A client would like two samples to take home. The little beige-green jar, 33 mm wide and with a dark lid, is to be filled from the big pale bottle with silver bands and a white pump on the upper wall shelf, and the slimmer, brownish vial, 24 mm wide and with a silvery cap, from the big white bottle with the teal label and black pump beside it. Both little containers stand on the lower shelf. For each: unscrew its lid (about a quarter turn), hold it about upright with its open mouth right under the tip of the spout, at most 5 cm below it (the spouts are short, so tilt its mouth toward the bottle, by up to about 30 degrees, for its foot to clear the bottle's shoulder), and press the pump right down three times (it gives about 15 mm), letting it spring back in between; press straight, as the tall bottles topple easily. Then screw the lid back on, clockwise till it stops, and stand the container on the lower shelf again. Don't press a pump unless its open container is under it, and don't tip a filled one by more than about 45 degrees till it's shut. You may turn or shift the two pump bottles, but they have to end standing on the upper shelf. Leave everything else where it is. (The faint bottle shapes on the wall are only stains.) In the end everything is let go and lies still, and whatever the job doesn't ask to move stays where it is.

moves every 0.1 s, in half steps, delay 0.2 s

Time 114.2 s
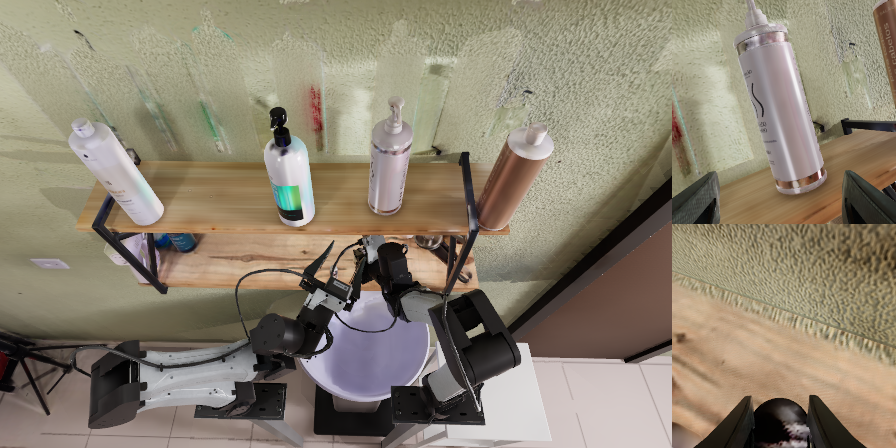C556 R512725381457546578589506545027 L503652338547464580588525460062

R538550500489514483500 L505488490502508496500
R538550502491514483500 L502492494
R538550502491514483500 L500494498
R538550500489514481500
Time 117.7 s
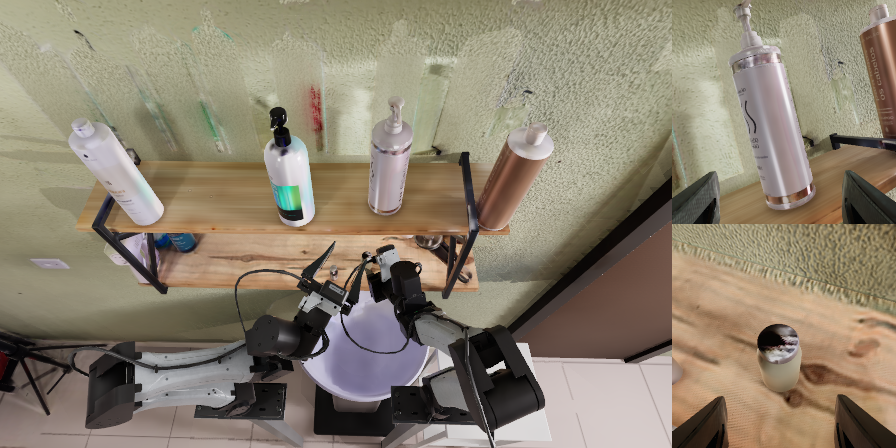C556 R523728369467552579592501539053 L504650336550461577586524456062

hold
hold
hold
hold
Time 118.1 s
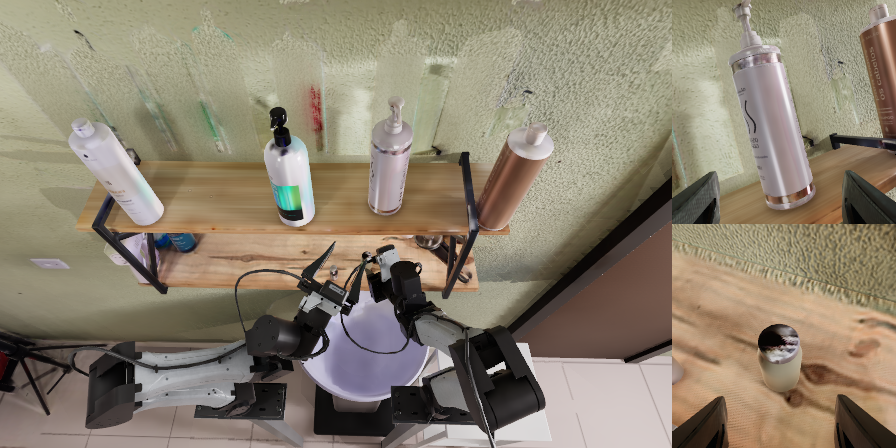C556 R523728369467552579592501539053 L504650336550462577586524456062

hold
hold
hold
hold
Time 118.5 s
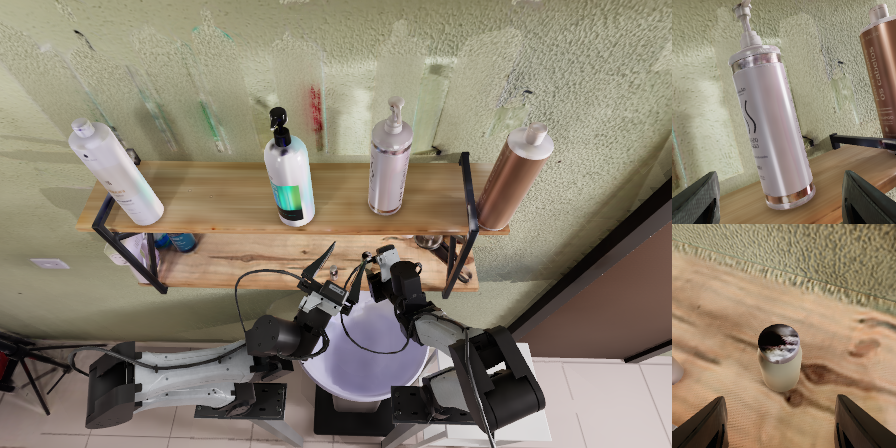C556 R523728369467552579592501539053 L504650336550462577586524456062

hold
hold
hold
hold
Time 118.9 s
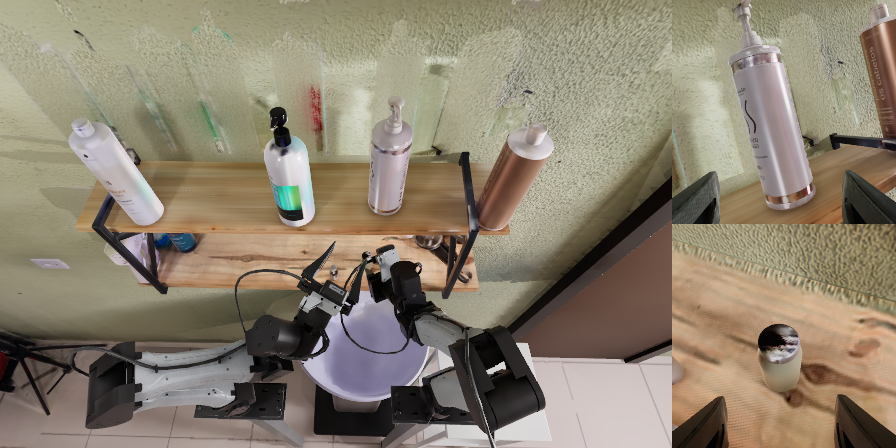C556 R523728369467552579592501539053 L504650336550462577586524456062

done
